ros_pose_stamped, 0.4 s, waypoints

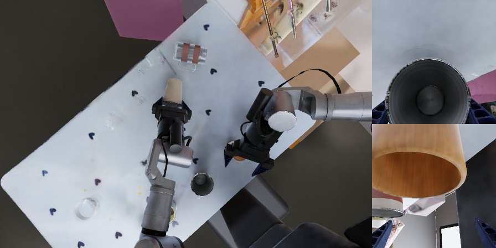R 193 -119 143, -34 58 -75, -86 -51 0, 97. L 544 -100 67, 51 -38 -77, 75 64 17, 78. Camera 407 -54 930, 4 -3 -100, -65 -76 0
right_pose: {position: {x: 0.1933, y: -0.1194, z: 0.1433}, orientation: {x: -0.811, y: 0.465, z: 0.309, w: 0.178}}
right_gripper: {position: 0.0975}
left_pose: {position: {x: 0.5441, y: -0.0996, z: 0.0673}, orientation: {x: 0.420, y: 0.843, z: -0.062, w: 0.331}}
left_gripper: {position: 0.0783}

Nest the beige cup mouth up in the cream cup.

right_pose: {position: {x: 0.1933, y: -0.1192, z: 0.1434}, orientation: {x: -0.811, y: 0.464, z: 0.309, w: 0.177}}
right_gripper: {position: 0.0979}
left_pose: {position: {x: 0.4694, y: -0.0717, z: 0.1997}, orientation: {x: 0.332, y: 0.925, z: 0.008, w: 0.183}}
left_gripper: {position: 0.0370}
